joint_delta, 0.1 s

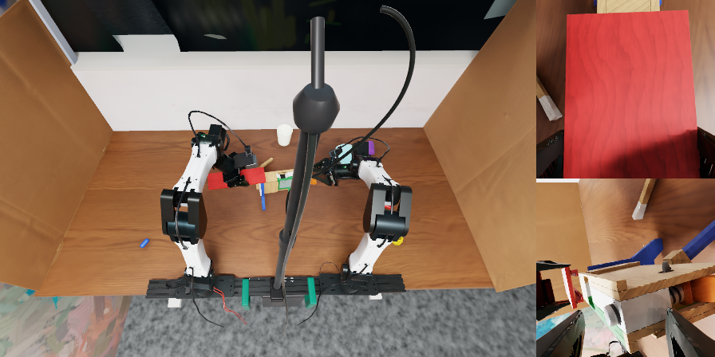R joints -7 102 69 -38 -64 22, 378 -149 171, 26 88 -40, -12 -39 -91, 47. L joints -8 103 91 -69 33 71, 352 110 187, 7 -55 -83, -99 -14 1, 66. Camera -184 42 995, 55 -2 -84, -2 -100 1

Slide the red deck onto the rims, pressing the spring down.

R500500499499509499500 L471497539457407462486
